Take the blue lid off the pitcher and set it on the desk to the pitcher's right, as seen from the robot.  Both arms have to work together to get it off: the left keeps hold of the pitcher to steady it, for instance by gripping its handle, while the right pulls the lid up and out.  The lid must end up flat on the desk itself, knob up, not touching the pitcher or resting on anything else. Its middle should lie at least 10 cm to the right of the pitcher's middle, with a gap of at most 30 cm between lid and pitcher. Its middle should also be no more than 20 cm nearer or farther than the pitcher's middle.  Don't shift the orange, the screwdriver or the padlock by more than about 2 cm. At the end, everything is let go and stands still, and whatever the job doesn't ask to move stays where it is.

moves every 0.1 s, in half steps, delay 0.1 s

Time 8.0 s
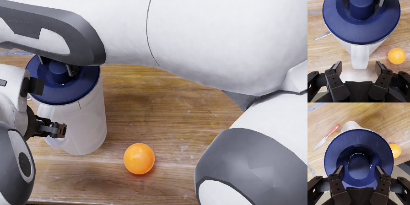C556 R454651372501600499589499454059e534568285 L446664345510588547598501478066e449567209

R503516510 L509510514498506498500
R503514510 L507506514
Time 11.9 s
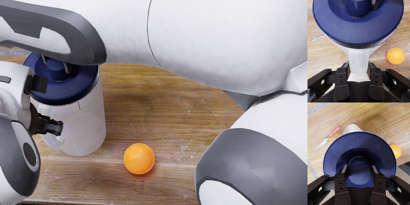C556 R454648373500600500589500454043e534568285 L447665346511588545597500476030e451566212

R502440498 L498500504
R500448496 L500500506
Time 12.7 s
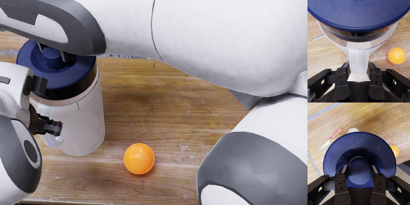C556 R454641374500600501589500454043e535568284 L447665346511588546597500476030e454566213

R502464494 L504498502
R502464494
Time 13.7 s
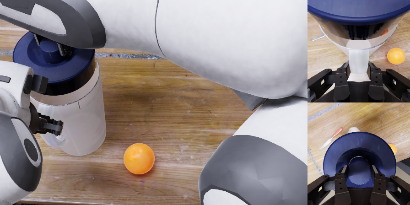C556 R454636373500600501589500454043e535567284 L447665346512588546597500476030e454566213

R500506502
R502506502
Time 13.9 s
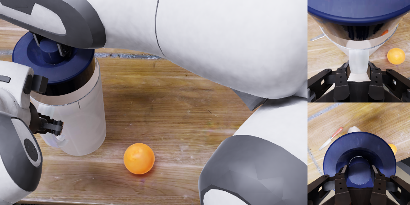C556 R454636373500600500589500454043e535567284 L447665346512588546597500476030e454566213

R502506502
R502506502
R500504502
hold
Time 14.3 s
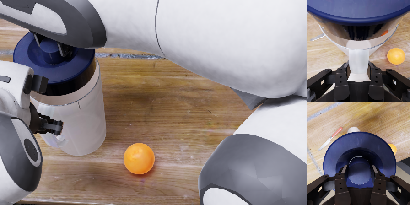C556 R454636373500600500589500454043e535567284 L447665346512588546597500476030e454566213

hold
hold
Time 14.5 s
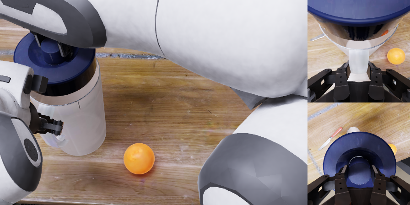C556 R454637373500600500589500454043e535567284 L447665346512588546597500476030e454566213

hold
R525498509
R551496517
R578494526
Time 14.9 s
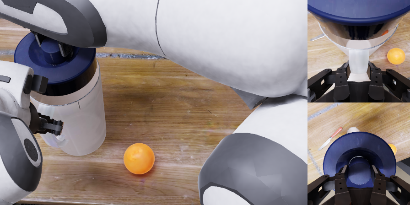C556 R455637374500600500589500454043e535567284 L447665346512588546597500476030e454566213

R596492529
R604488526
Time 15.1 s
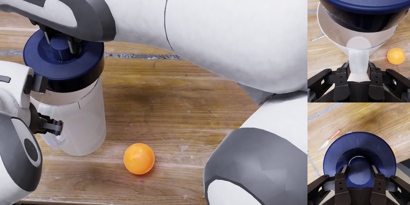C556 R460637376500600499589500454043e537567284 L447665346512588546597500476030e454566213

R577488512
R573488508
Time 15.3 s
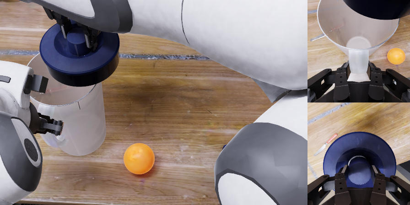C556 R468637379500600499589500454043e539566284 L447665346512588546597500476030e454566213

R575490508
R585490513
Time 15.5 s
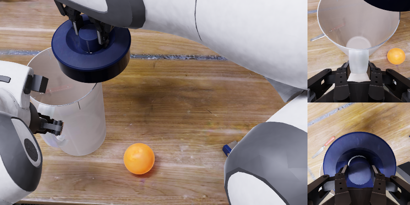C556 R473636381500600499589500454043e541565283 L447665346512588546597500476030e454566213

R569492510
R575492514
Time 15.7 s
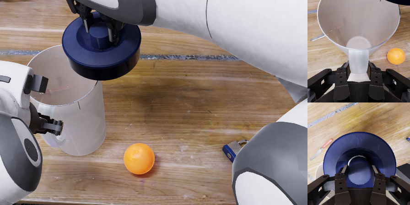C556 R478636382500600499589500454043e542564282 L447665346512588546597500476030e454566213

R577490514
R585490517
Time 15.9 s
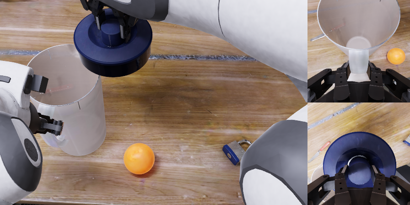C556 R483636384500600499589500454043e544563281 L447665346512588546597500476030e454566213

R567490510
R571492512
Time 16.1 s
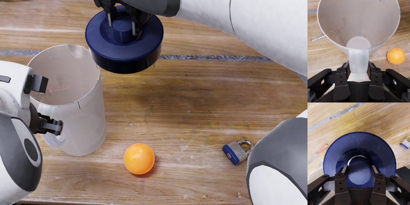C556 R488636385500600499589500454043e545563281 L447665346512588546597500476030e454566213

R575494514
R585496517
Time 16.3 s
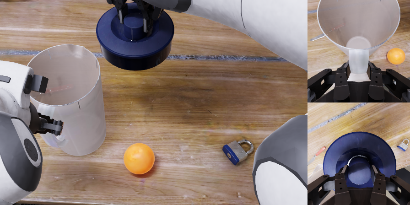C556 R494635388500600499589500454043e547563280 L447665346512588546597500476030e454566213

R567496512
R563514510
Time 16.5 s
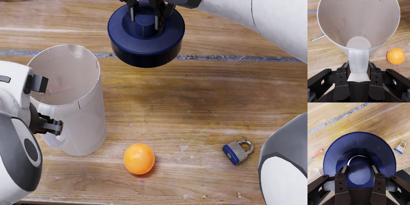C556 R499636389500600499589500454043e547562280 L447665346512588546597500476030e454566213

R559534509
R561548509
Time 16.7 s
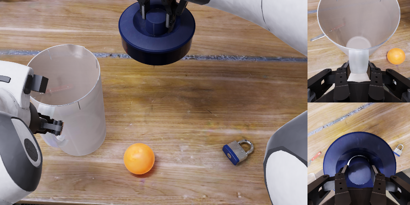C556 R505637391500600499589500454043e549562280 L447665346512588546597500476030e454566213

R550568505
R536580500
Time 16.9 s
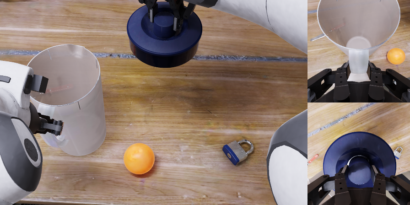C556 R509641392500600499589500454043e550562280 L447665346512588546597500476030e454566213

R520590499
R508566498
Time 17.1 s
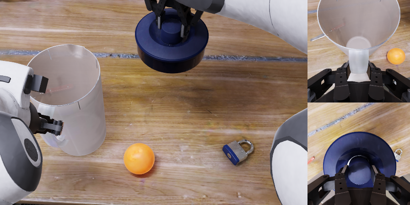C556 R513647393500600500589500454043e550562281 L447665346512588546597500476030e454566213

R502570498
R502572500
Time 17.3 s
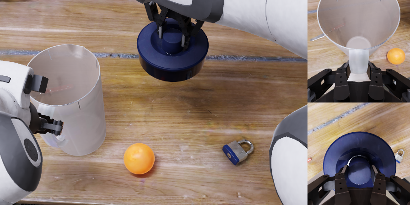C556 R513653392500600499589500454043e550563282 L447665346512588546597500476030e454566213

R502584502
R504566502
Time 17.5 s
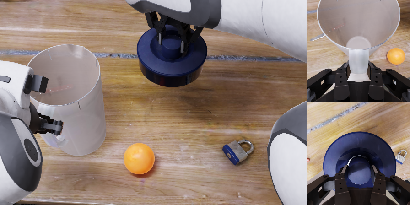C556 R513658392499600499589501454043e550563283 L447665346512588546597500476030e454566213

R504572504
R504576506
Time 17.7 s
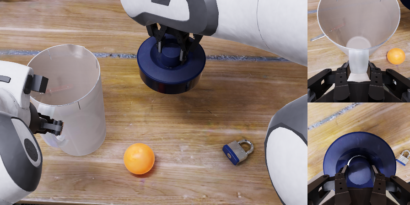C556 R513664392499600499589501454043e550564284 L447665346512588546597500476030e454566213

R504586506
R504568506
